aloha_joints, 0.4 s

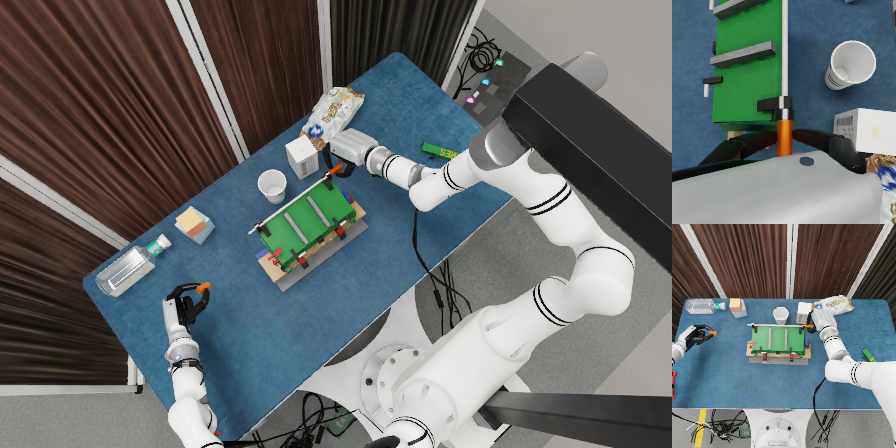R joints 102 -74 -20 -95 9 45 2, 521 -104 185, 0 49 -87, 100 -1 -1, 13, tips -10 82 127, -8 119 133, -15 88 81, -33 87 76, -52 92 73. L joints -19 -82 -53 -67 -171 8 -159, 498 305 148, 23 -95 -22, 86 30 -41, 18, tips -7 78 136, -5 120 143, 6 89 89, 23 90 84, 42 97 82. Camera 139 207 1201, 26 -21 -94, -64 -77 0
[-0.331, -1.431, -0.933, -1.163, -2.991, 0.148, -2.772, 0.18, -0.007, 0.078, 0.136, -0.005, 0.120, 0.143, 0.006, 0.089, 0.089, 0.023, 0.090, 0.084, 0.042, 0.097, 0.082, 1.788, -1.292, -0.341, -1.649, 0.150, 0.793, 0.041, 0.12, -0.010, 0.082, 0.127, -0.008, 0.119, 0.133, -0.015, 0.088, 0.081, -0.033, 0.087, 0.076, -0.052, 0.092, 0.073]

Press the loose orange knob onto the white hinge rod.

[-0.337, -1.582, -1.094, -1.051, -2.801, 0.320, -2.934, 0.00, -0.007, 0.078, 0.136, -0.005, 0.121, 0.143, 0.006, 0.089, 0.089, 0.023, 0.090, 0.084, 0.042, 0.097, 0.082, 1.788, -1.292, -0.341, -1.649, 0.150, 0.793, 0.041, 0.00, -0.009, 0.081, 0.127, -0.008, 0.119, 0.133, -0.015, 0.088, 0.081, -0.033, 0.087, 0.076, -0.052, 0.092, 0.073]
